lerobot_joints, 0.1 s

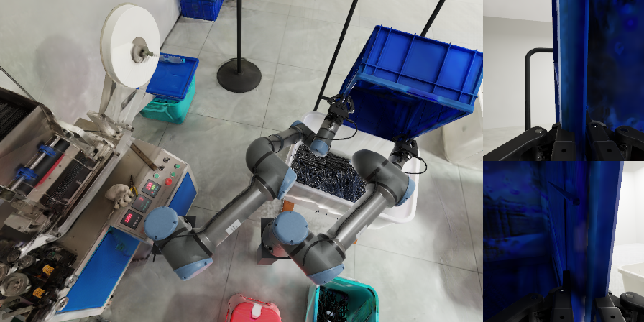R joints -138 -177 -59 65 105 5, 550 -914 708, 84 -53 16, -52 -85 -6, 14. L joints -137 -174 -34 48 108 7, 626 -525 911, 83 -45 32, -47 -88 -2, 7. Camera -197 -46 1778, 46 0 -89, 3 -100 2
{"right_j1.pos": -137.6, "right_j2.pos": -177.1, "right_j3.pos": -58.7, "right_j4.pos": 65.1, "right_j5.pos": 105.3, "right_j6.pos": 5.0, "right_grip.pos": 16, "left_j1.pos": -136.9, "left_j2.pos": -174.1, "left_j3.pos": -34.4, "left_j4.pos": 48.3, "left_j5.pos": 107.7, "left_j6.pos": 7.0, "left_grip.pos": 8}

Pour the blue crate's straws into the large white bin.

{"right_j1.pos": -136.8, "right_j2.pos": -173.0, "right_j3.pos": -66.4, "right_j4.pos": 65.1, "right_j5.pos": 104.2, "right_j6.pos": 3.4, "right_grip.pos": 0, "left_j1.pos": -135.8, "left_j2.pos": -169.1, "left_j3.pos": -42.2, "left_j4.pos": 46.8, "left_j5.pos": 107.1, "left_j6.pos": 5.2, "left_grip.pos": 0}
